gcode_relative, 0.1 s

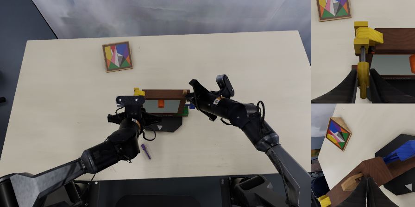R 301 -114 228, 54 49 -68, -49 -48 -73, 0. L 265 70 223, 71 0 -70, -3 -100 -3, 12. Camera 7 6 907, 37 0 -93, -3 -100 -1

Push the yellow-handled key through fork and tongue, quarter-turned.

T1 G91 G1 X0.5 Y0.1 Z0.0
T2 G91 G1 X2.5 Y0.0 Z-0.1 A0.0 B0.0 C0.0 S0.0
